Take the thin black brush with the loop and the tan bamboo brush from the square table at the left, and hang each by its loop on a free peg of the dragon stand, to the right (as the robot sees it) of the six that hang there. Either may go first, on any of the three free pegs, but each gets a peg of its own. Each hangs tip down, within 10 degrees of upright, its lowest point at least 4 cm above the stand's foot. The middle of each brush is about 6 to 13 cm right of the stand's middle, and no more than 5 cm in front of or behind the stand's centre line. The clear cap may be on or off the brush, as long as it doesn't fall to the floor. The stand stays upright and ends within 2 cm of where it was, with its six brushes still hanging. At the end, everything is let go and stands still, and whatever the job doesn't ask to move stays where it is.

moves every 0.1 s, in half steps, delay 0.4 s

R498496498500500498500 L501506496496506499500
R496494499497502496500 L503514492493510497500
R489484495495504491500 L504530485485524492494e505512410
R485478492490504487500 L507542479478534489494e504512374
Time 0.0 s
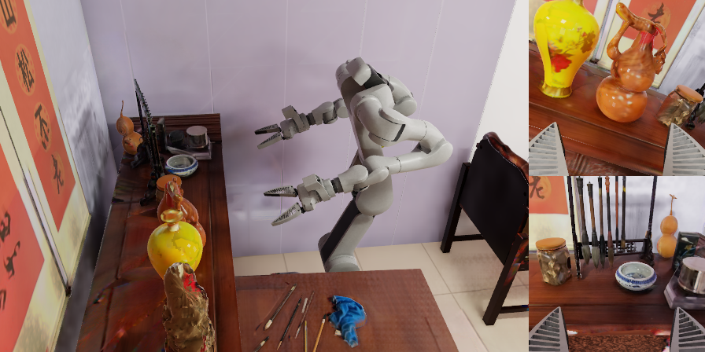C535 R493768702407535491490500600119e656726698 L504768575406534492480466592119e665727605

R478466489488506484500 L507548479474542488491
R472458490487508480500e349622756 L507552477472544488494
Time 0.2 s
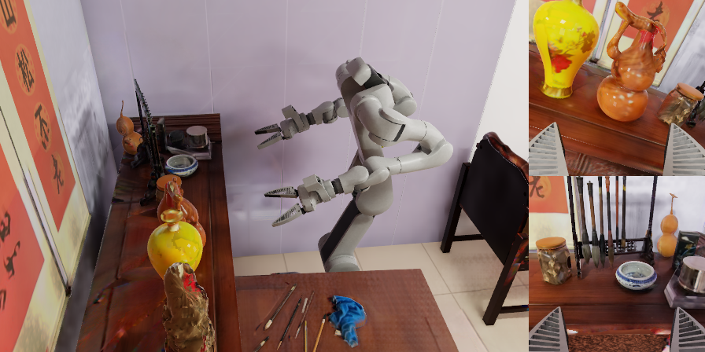C535 R492768702407537491490500600119e655728698 L505769573406535494483469594119e666727601

R468456476484506472500e260654745 L506554473472544488492
R465450465481504466500e230566830 L508552471472544486495
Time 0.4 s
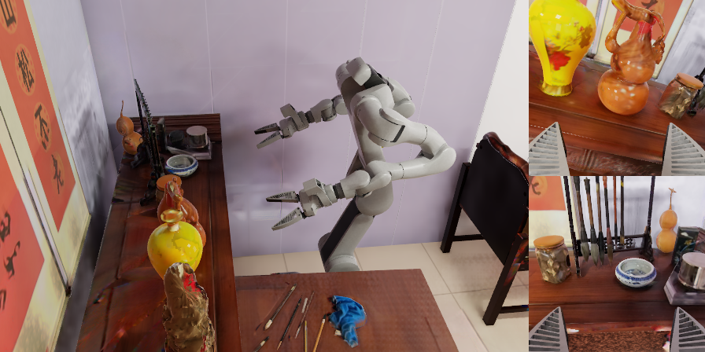C535 R491766701409541491492504600119e652732699 L506773570408538502492477597113e666728591

R459446453477504469489e231452880 L508550469470544486491
R454448448473506469489e224348899 L507552467470544488494
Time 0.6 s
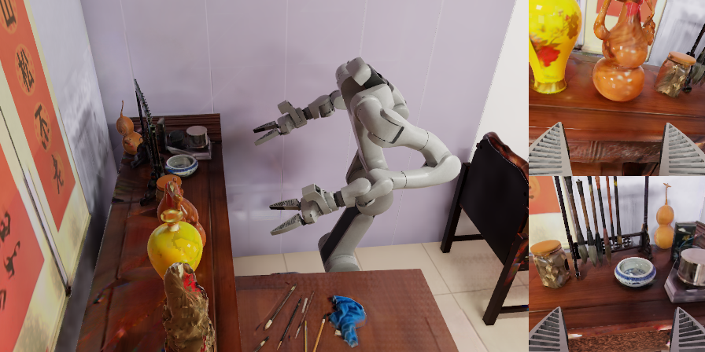C535 R489764702410542492496510599119e647739706 L507779567411543512507487599106e665729579

R454464448468510474483e248336841 L509552466472544488492
R453494442464516477488e271350759 L511552464470544486495
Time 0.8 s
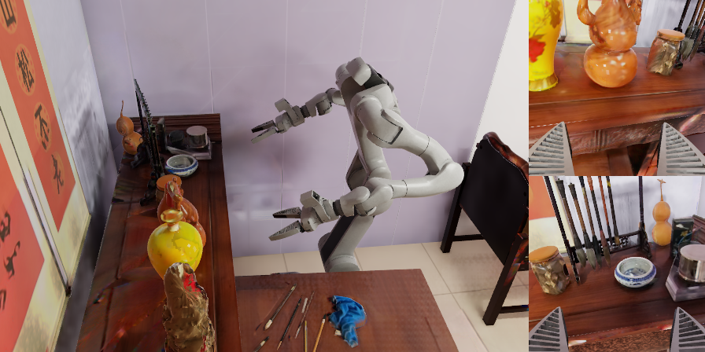C535 R486762701410544492500518598119e640745718 L509784564416549521521496598101e662727567

R455520440461518481482e298386670 L509550464470544486491
R457530440460520490489e334432597 L509550464470544488494
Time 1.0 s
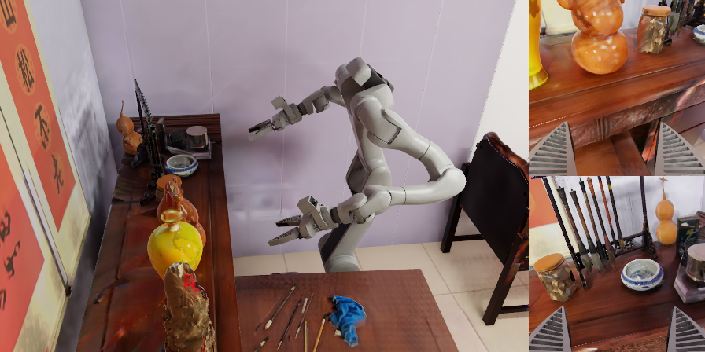C535 R482756697410542488498523597107e630745735 L510790561422556528536504593094e658725557

R452518450464518501483e380486537 L508550460470544488491
R446490461469516512489e441552480 L509550462472544486494
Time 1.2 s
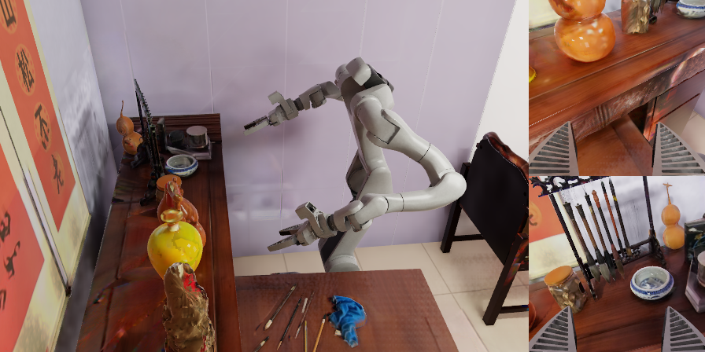C535 R478751694410542486500532595094e618738754 L511795557430563533550511586089e653722547

R445472466472514518482 L509550464472544486491
R447470465472514518489 L509550464470544488495
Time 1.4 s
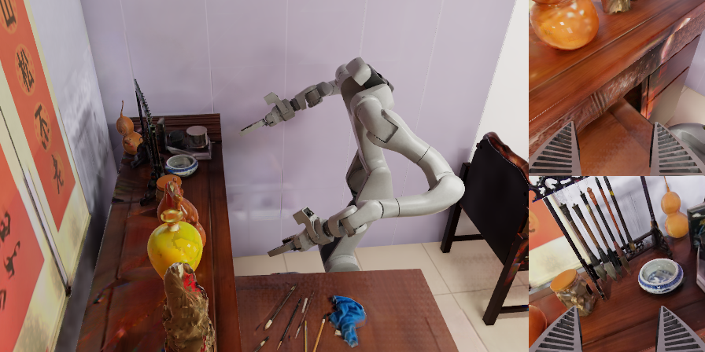C535 R476756687413546485508544589081e604732764 L513800553438569537564517575082e647718539

R449476467472514516484e514598401 L509550462470544488492
R453480468472514516490e526590389 L509548462470544488494
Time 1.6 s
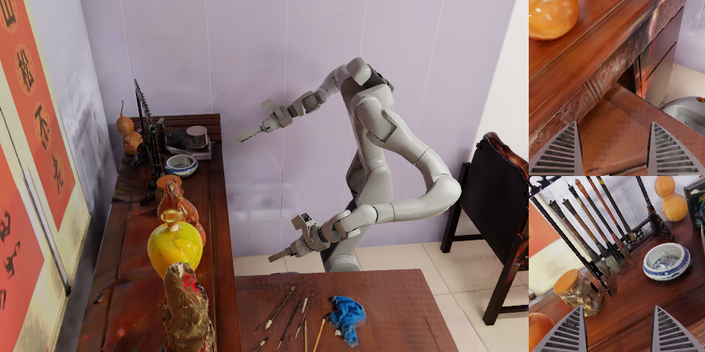C535 R472758682411543485512554584069e598736763 L514806549448576538575520563076e640715533

R465492471477512511488 L508548460470544488491e408450463
R472494476481508509494 L508548460470544486494e405450469
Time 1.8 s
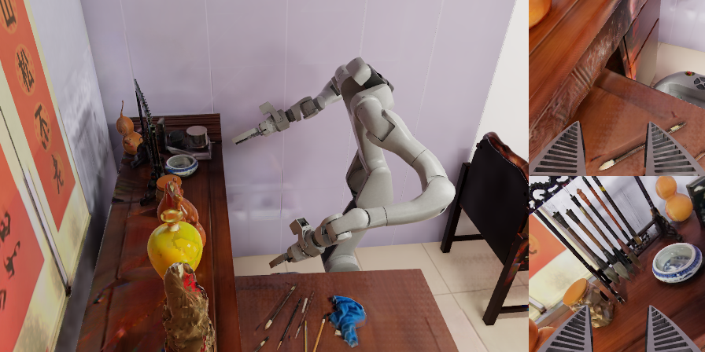C535 R468757678408537485512562578056e597745756 L515811546457582537585522548070e632712528

R480492487487506506495 L512552460469544484492
R487496494492504503500e524524444 L506546459470544486495
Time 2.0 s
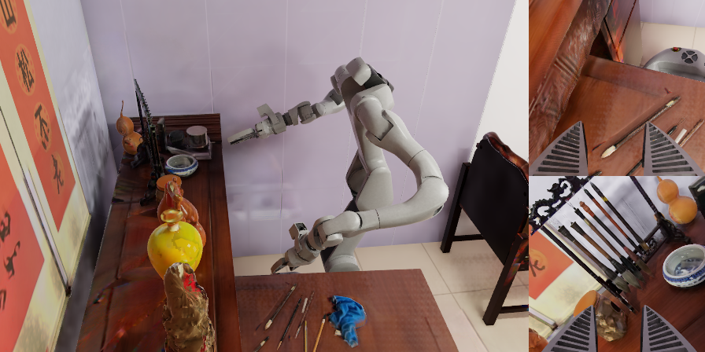C535 R463755675406530486512570571045e599753747 L517817542467588534592523532064e624709524

R493494497e529518449 L502542457470544490491
R500504500 L500542458470544490494e411476499
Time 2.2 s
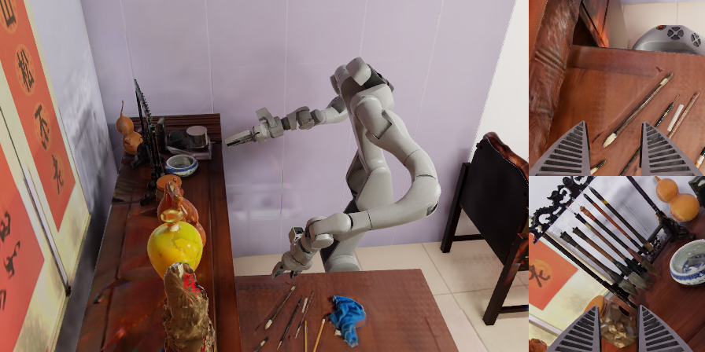C535 R460755672404527487512574566038e600758741 L518822539476593529597520515058e615704521

R502504500 L500540458472542488492e421490501
L478524457473540494495
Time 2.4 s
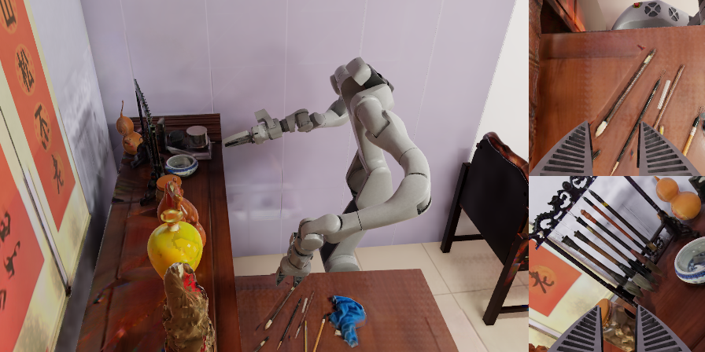C535 R459753671404524488511576563037e602760736 L520828535486596523599515498052e606701519

Re522506471 L452498462480528503500
Re527508462 L449488479489518506500e504540499
